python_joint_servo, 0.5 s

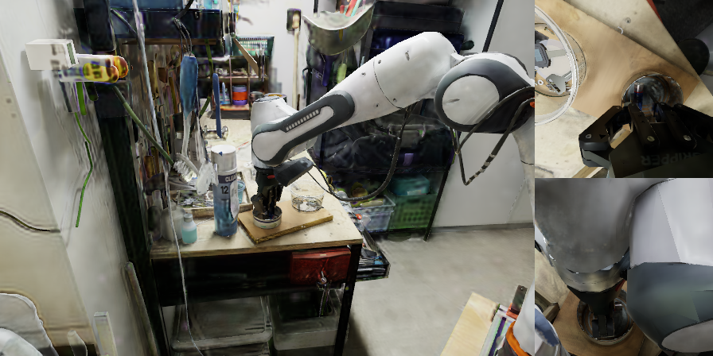R joints 3 25 1 -99 0 124 -6, 655 52 35, -2 0 -100, -17 99 0, 24. Camera 85 634 561, 63 -64 -44, -71 -71 1
arm.servo_j([0.058, 0.435, 0.025, -1.732, -0.004, 2.170, -0.098])
arm.gripper.move(0.024)

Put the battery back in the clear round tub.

arm.servo_j([0.043, 0.430, 0.037, -1.750, -0.005, 2.199, -0.103])
